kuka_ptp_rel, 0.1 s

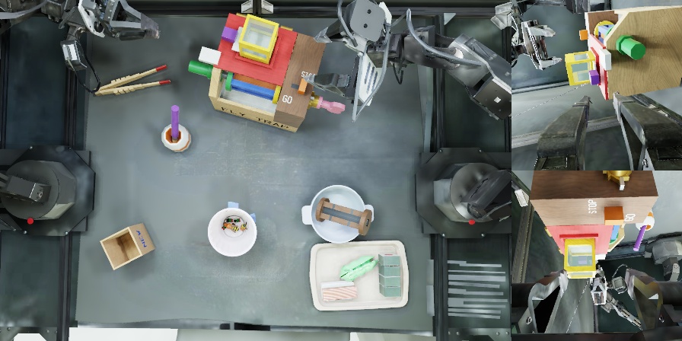R joints -44 -16 25 39 39 -47, 221 -102 267, 18 77 -62, -96 26 4, 63. L joints 79 14 25 100 -89 42, 298 191 203, -28 -95 -15, 8 13 -99, 21. Camera -8 -1 910, 6 0 -100, 1 -100 0

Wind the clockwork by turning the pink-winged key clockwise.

R: PTP_REL {A1 -0.88, A2 -1.51, A3 3.14, A4 5.51, A5 -1.11, A6 -5.46}
R: GRIP(64.2)
L: GRIP(21.2)
